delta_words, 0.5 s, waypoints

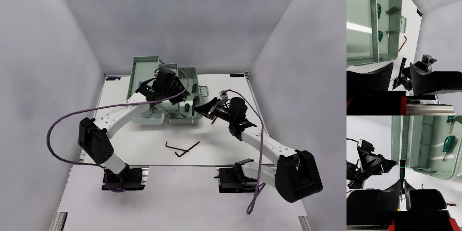R 111 631 409, -76 19 62, 32 94 10, 10. L 48 597 463, 53 61 59, 68 -72 13, 49. Camera 854, -2 86 51, 100 2 0

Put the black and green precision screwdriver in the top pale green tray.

R left 3 down 1 near 7 ccw 2 tipleft 2 close 10 L left 3 down 9 near 49 tipaway 11 cw 6 tipright 17 open 1
